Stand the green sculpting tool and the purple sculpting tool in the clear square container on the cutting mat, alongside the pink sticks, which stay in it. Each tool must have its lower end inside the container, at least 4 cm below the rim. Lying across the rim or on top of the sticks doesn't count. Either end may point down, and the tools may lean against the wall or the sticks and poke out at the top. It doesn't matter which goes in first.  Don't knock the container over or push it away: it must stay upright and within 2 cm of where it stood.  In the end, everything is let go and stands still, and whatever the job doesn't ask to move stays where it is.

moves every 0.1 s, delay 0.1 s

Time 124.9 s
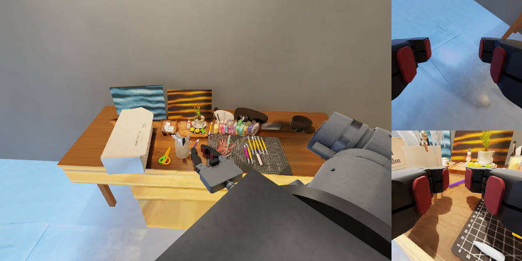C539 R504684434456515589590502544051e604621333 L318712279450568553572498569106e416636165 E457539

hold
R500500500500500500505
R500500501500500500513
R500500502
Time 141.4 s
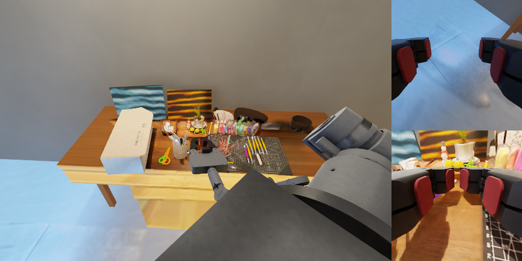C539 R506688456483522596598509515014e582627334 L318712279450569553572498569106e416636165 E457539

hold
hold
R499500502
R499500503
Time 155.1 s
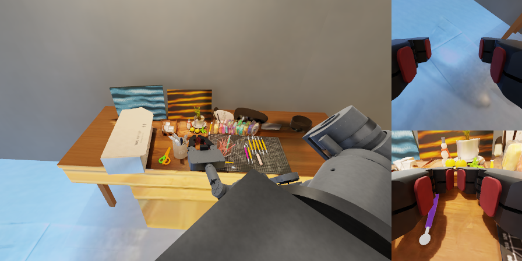C539 R503690465482522596598510516015e575626337 L318712279450569553572498569106e416636165 E457539

hold
hold
hold
hold
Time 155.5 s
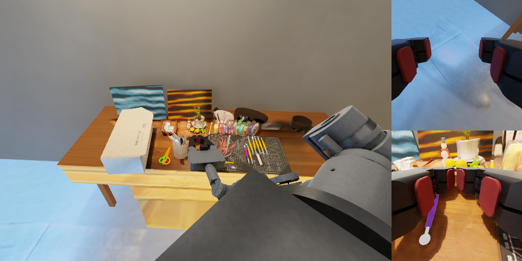C539 R503690465482522596598510516014e575626337 L318712279450569553572498569106e416636165 E457539

hold
hold
hold
R500500501500501500510
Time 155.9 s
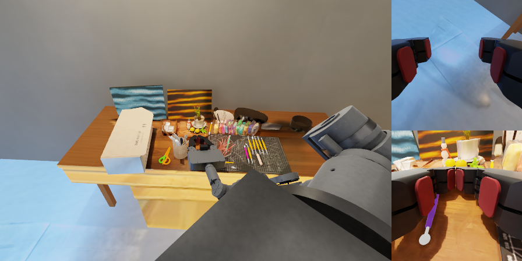C539 R503690465482521596598509516013e575626337 L318712279450569553572498569106e416636165 E457539

hold
hold
hold
hold
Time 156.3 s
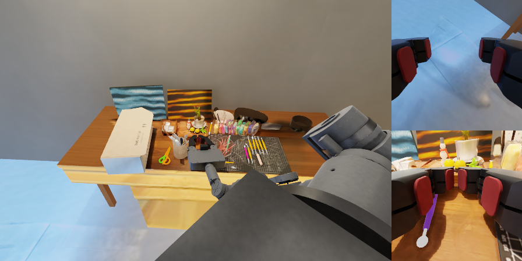C539 R504690465483521596598509515011e574626337 L318712279450569553572498569106e416636165 E457539

R500500500500500500505
R501500500500500500510
R500499500500500500508
hold
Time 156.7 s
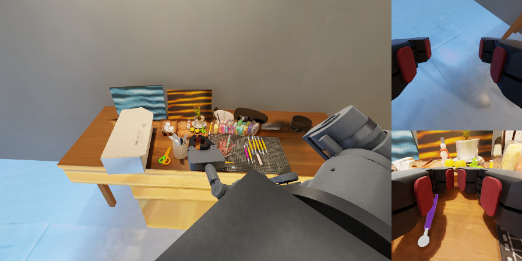C539 R504690465483521596598509515015e574626337 L318712279450569553572498569106e416636165 E457539

hold
hold
R501500500499500500506
hold
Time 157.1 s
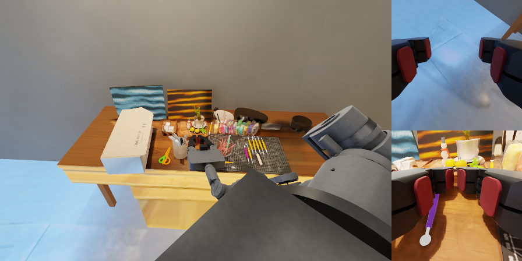C539 R503690465483522596598510515015e574626337 L318712279450569553572498569106e416636165 E457539

hold
hold
hold
R500500500500500500510
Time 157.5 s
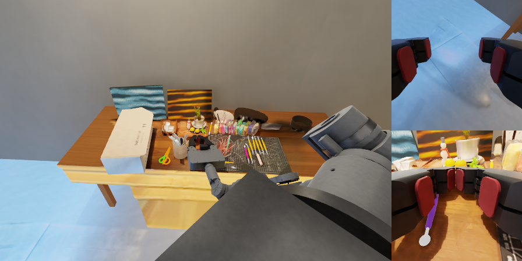C539 R504690465483522596598510515012e575626337 L318712279450569553572498569106e416636165 E457539

hold
hold
R500500500500500500506
R500500500500500500508
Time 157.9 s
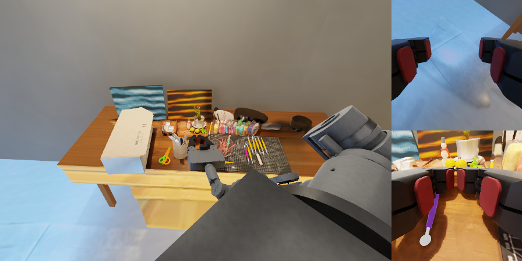C539 R503690465483522596598509515015e575626337 L318712279450569553572498569106e416636165 E457539

hold
hold
hold
R500500500500500500505
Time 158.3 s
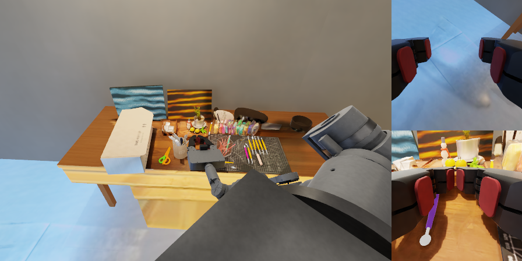C539 R503690465483522596598510515014e575626337 L318712279450569553572498569106e416636165 E457539

hold
hold
R500500500500500500510
R501501500
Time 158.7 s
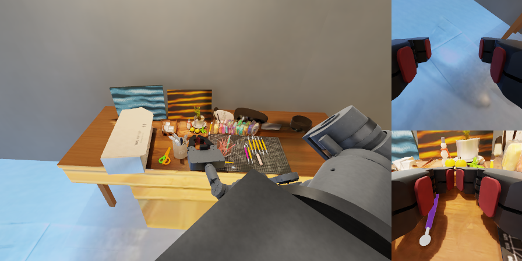C539 R503690465483522596598509515014e575626337 L318712279450569553572498569106e416636165 E457539

R502503500
R502502499500500500510
R502502497
R503502491500500500510
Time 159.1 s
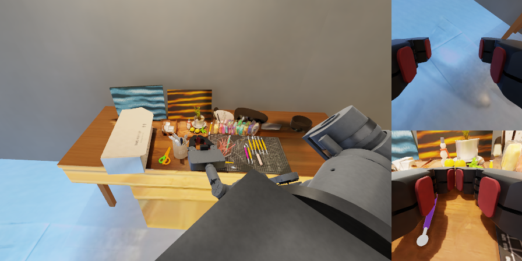C539 R504690465483521596598509516014e575626337 L318712279450569553572498569106e416636165 E457539

R504501485
R506501481
R500500500
R500500500
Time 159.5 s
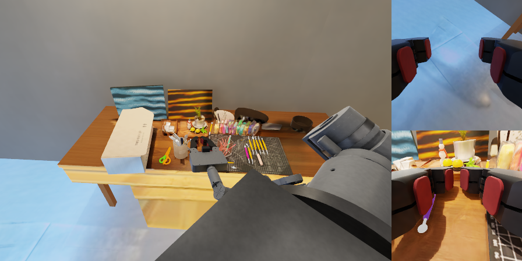C539 R507690462484521596599508515015e578627335 L318712279450569553572498569106e416636165 E457539

R500501491
R502502494500500500509
R497503493500499501508
R499500497500500500511
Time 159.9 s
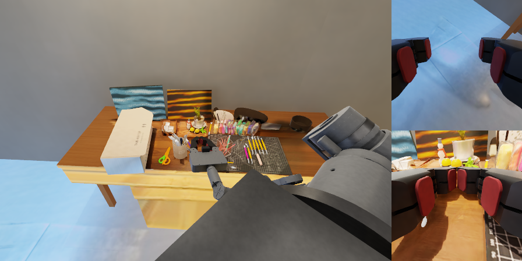C539 R506690462484521596598509515013e577627335 L318711279450568553572498569106e416636165 E457539

hold
hold
hold
R500499500500500500511
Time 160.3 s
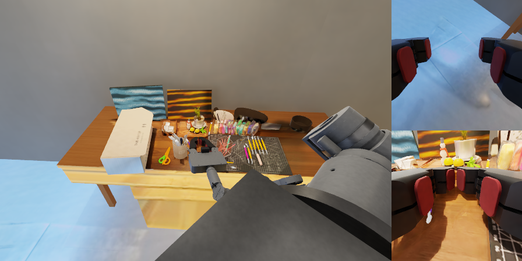C539 R505690461483521596598509515014e577627335 L318711279450568553572498569106e416636165 E457539

R500499500
hold
hold
hold
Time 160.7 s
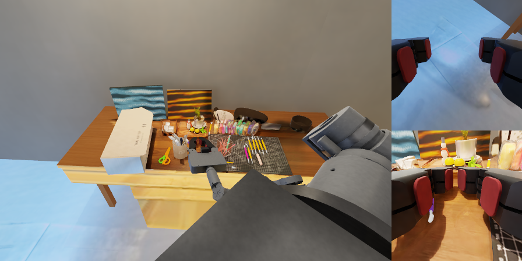C539 R505690460483522596598509515016e577627335 L318711279450568553572498569106e416636165 E457539

hold
hold
R501500500500500500511
hold
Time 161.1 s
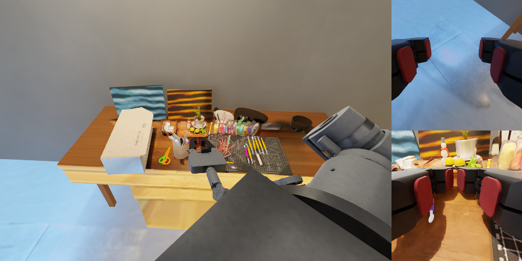C539 R505690460483522596598509515015e577627335 L318711279450568553572498569106e416636165 E457539

hold
R500500500500500500505
hold
hold
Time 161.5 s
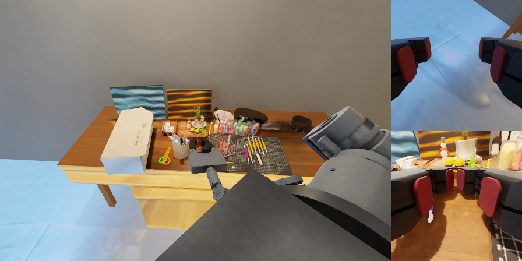C539 R505690460483521596598509515013e577627335 L318711279450568553572498569106e416636165 E457539

hold
hold
hold
R500500500500500500511
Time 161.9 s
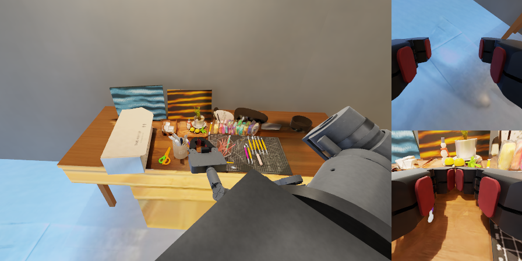C539 R505690460483521596598509515013e577627335 L318711279450568553572498569106e416636165 E457539

hold
hold
hold
hold
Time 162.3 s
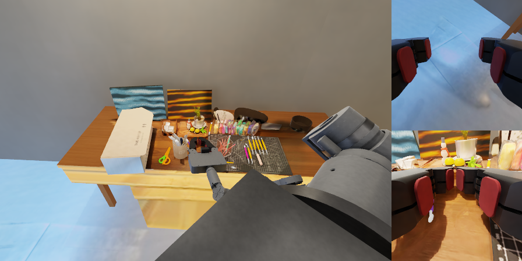C539 R505690460483521596598509515013e577627335 L318711279450568553572498569106e416636165 E457539

R500500500500500500511
hold
hold
hold
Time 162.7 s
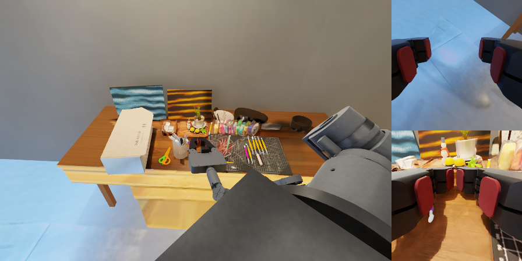C539 R505690460483521596598509515015e577627335 L318711279450568553572498569106e416636165 E457539

hold
R500500500500500500510
hold
hold
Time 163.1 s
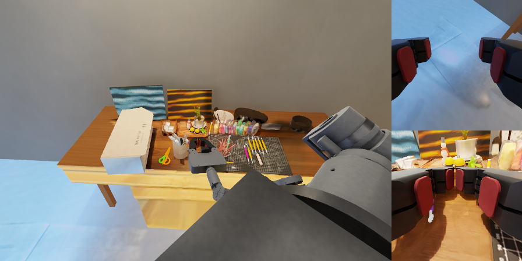C539 R505691460483521596598509515014e577627335 L318711279450568553572498569106e416636165 E457539

hold
hold
hold
hold
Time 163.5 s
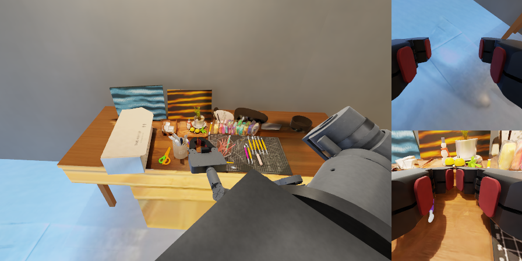C539 R505691460483521596598509515013e577627335 L318711279450568553572498569106e416636165 E457539

hold
hold
hold
hold
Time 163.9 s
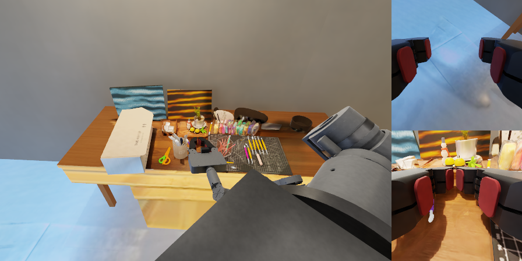C539 R505691460483521596598509515014e577627335 L318711279450568553572498569106e416636165 E457539

hold
R500500500500500500511
hold
hold
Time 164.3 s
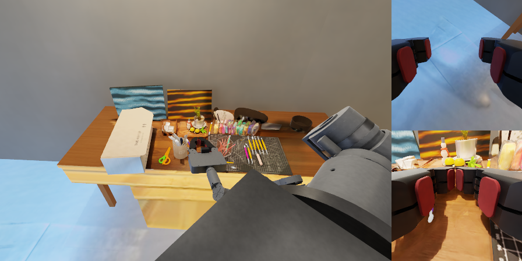C539 R505691460483521596598509515014e577627335 L318711279450568553572498569106e416636165 E457539

hold
hold
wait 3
R501496500
R501493499
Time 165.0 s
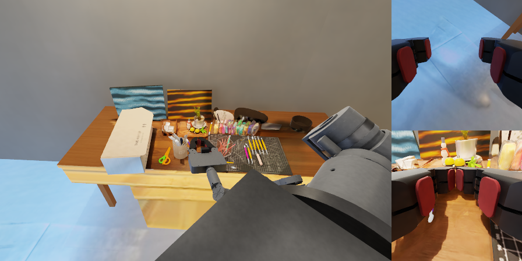C539 R505690460483521596598510515013e578627335 L318712279450568553572498569106e416636165 E457539

R502490497500500500510
R502489496500500500510
R504489490500500500510
R504490485500500500509
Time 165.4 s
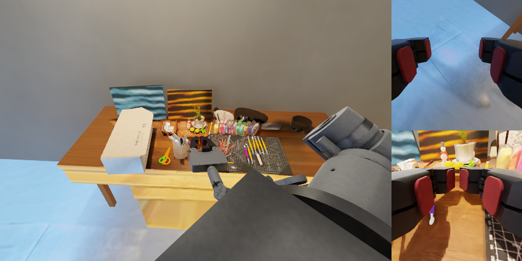C539 R506687459483522596598510515014e581627335 L318712279450568553572498569106e416636165 E457539

R505492476500499500508
R506492468500499500509
R506493463501496499508
R503492462501494498508
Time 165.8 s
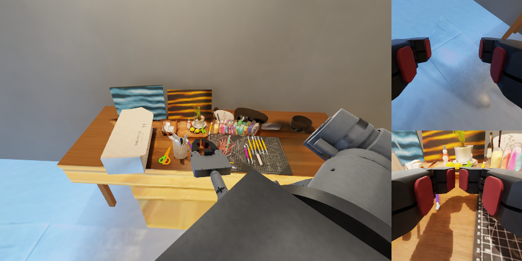C539 R508684448481522596598510517013e589627331 L318712279450568553572498569106e416636165 E457539

R503493462501491498509
R501493464501488498505
R501495470502487497540
R499495476502487497540
